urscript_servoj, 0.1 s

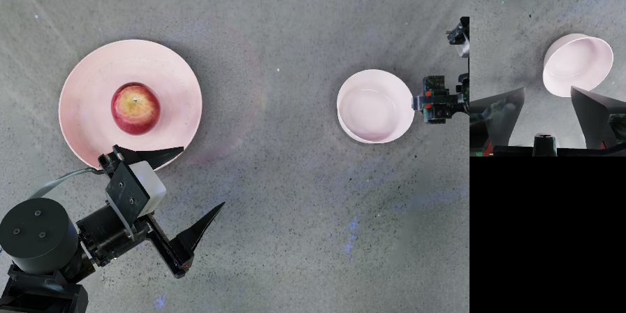R joints -12 116 78 -36 -14 -9, 426 -292 104, 28 20 -94, -1 98 21, 54. L joints -13 103 27 55 46 10, 336 51 174, 47 -84 -27, 85 51 -11, 85. Camera 240 12 719, 22 -2 -98, -10 -100 0
servoj([-0.2043, 2.0259, 1.3552, -0.6219, -0.2481, -0.1511]) # right
rq_move(94) # right
servoj([-0.2320, 1.7968, 0.4687, 0.9638, 0.7969, 0.1761]) # left
rq_move(0) # left

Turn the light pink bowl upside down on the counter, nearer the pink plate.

servoj([-0.2024, 2.1109, 1.4552, -0.7125, -0.2575, -0.1646]) # right
servoj([-0.2423, 1.8649, 0.4829, 1.0099, 0.8115, 0.1861]) # left
